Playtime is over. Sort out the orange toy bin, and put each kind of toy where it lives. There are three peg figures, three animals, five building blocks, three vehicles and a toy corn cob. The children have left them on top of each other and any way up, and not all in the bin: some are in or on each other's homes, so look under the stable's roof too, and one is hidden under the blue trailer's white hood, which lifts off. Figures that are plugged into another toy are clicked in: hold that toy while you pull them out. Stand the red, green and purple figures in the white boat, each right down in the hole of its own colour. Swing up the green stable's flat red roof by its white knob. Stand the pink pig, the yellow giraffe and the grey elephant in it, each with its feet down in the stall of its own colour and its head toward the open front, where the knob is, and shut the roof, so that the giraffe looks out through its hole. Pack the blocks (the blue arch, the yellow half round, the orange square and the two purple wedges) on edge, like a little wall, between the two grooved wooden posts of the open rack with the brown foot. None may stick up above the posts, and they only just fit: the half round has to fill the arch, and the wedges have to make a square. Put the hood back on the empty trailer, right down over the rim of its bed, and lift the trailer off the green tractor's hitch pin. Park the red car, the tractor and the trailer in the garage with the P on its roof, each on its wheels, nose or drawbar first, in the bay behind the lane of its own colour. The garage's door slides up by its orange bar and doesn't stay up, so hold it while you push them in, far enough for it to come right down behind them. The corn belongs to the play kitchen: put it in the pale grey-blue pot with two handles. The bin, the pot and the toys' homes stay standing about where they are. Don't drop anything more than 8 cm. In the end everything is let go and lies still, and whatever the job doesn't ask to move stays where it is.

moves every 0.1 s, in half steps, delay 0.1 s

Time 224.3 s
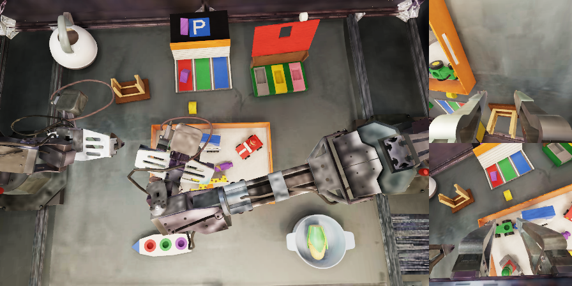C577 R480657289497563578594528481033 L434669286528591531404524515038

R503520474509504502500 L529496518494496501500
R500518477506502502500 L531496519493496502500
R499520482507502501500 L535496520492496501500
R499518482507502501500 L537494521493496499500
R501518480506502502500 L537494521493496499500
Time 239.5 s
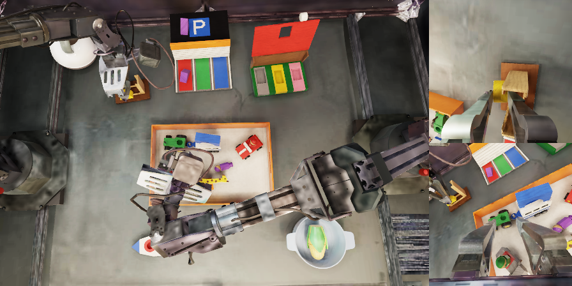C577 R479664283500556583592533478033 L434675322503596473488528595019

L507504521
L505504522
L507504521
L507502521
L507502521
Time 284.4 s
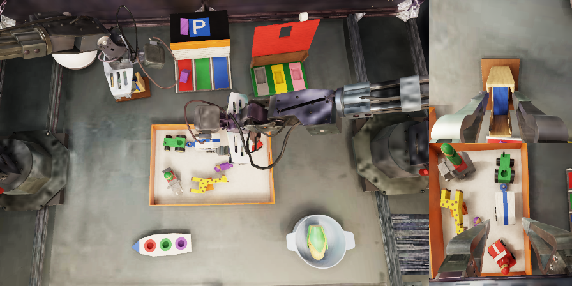C577 R496669293450587495496504600053 L435678330500600497487502599033

R484526500
R486520499
R487518500
R490516500
R490514500
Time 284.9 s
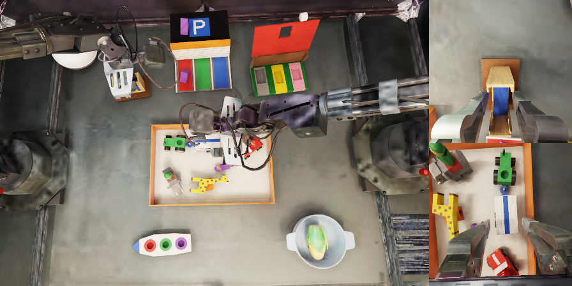C577 R493675293451587495497504600053 L435678330500600497487502599033

R493510499
R490508500
R487508500
R490506500
R496502499
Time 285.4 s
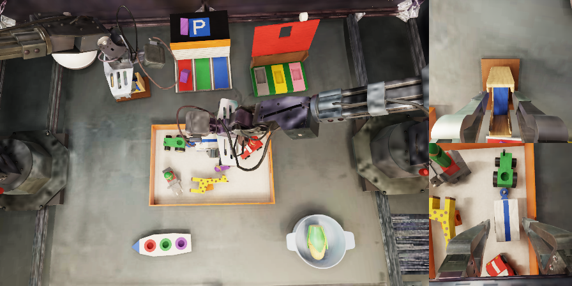C577 R491678293451587495497504600053 L435678330500600497487502599033

hold
hold
hold
hold
hold
R500498500500498500472
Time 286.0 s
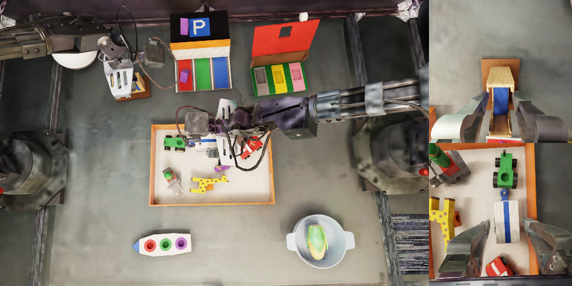C577 R491678293450587495497504600053 L435678330500600497487502599033

R500498500500498500472
R499498502500500500483
R499498502500500500491
R500500500500500500491
R499500502500500500491
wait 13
R499494502
R496490499
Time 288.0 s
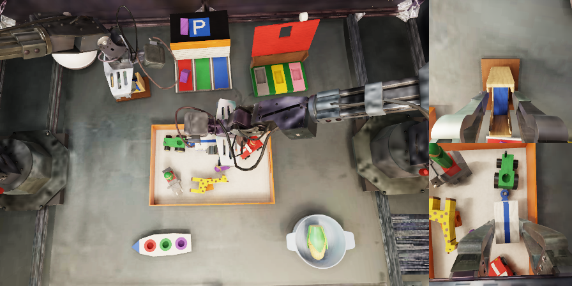C577 R490678293450587494495504600035 L435678330500600497487502599033

R496476499
R497464500
R499450502
R497438500
R497442500
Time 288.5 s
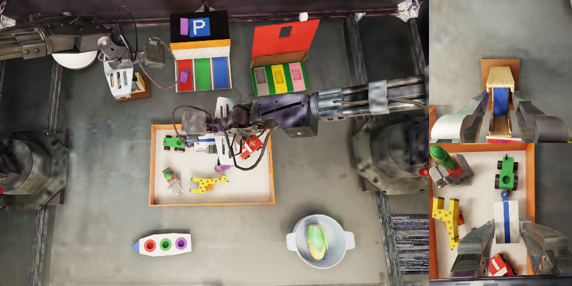C577 R490674293452588494495504600035 L435678330500600497487502599033

R497454500
R500464503
R503468502
R524460509499500504490
R544450515499498504490
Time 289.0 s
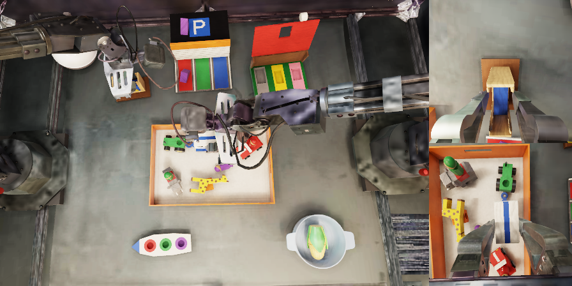C577 R491668293452587494494504600035 L435678330500600497487502599033

R569456522499496502490
R581468526499496502490
R584478523
R583488520499498502490
R588498519498496499490
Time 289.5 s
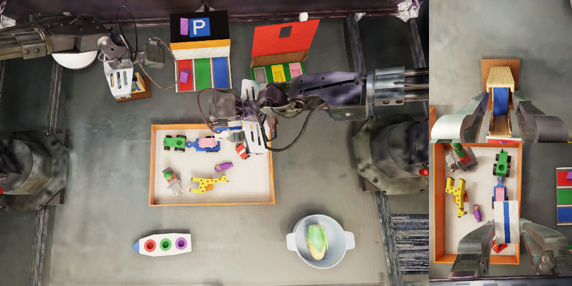C577 R504660297450586492489503599035 L435678330500600497487502599033

R589502520
R567504515498500499490
R566510514498498499490
R574518513
R586522517498498499490
